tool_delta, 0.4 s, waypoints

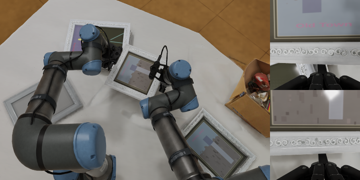R 142 1010 373, -10 98 19, 40 -13 91, 1. L -117 1010 490, 22 97 5, -41 14 -90, 1. Camera 1148, 0 95 31, 100 0 0

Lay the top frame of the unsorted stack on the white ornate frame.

R479488495498501502499 L530506506500501502499
